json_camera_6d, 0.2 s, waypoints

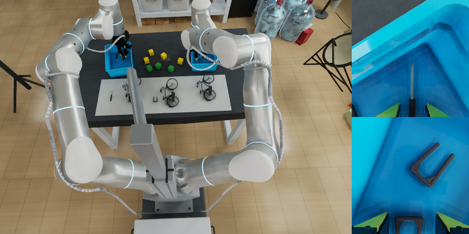R 160 -394 1301, 3 46 89, 93 -34 15, 41. L -351 -418 1324, 2 45 89, 93 31 -18, 19. Camera 1000, -2 -45 -89
{"right": {"position": [0.160, -0.394, 1.301], "rotation": [-0.376, -0.818, 0.435, 0.926, -0.345, 0.152], "gripper": 0.041}, "left": {"position": [-0.351, -0.418, 1.324], "rotation": [0.363, -0.834, 0.414, 0.931, 0.314, -0.184], "gripper": 0.019}}

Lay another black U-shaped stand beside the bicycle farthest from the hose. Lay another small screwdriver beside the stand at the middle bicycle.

{"right": {"position": [0.159, -0.392, 1.303], "rotation": [-0.368, -0.820, 0.438, 0.930, -0.336, 0.153], "gripper": 0.000}, "left": {"position": [-0.351, -0.417, 1.328], "rotation": [0.352, -0.840, 0.412, 0.936, 0.306, -0.176], "gripper": 0.000}}
